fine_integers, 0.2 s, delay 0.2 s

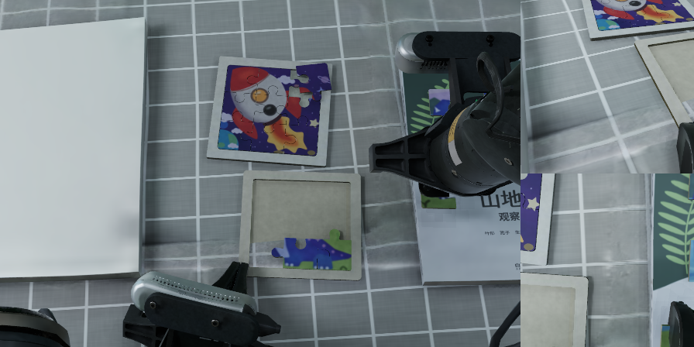R 296 -121 52, 31 4 -95, 2 -100 -4, 7. L 210 50 14, 88 -23 -42, -26 -97 -1, 0. Camera -25 19 711, 43 2 -90, 1 -100 -2
29562,-12116,5168,-30618,-257,-4816,700,21018,5008,1369,25210,-3403,16142,0

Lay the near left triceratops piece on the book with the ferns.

29421,-14218,3948,-30695,-553,-4683,84,21003,4998,1368,25213,-3393,16107,0
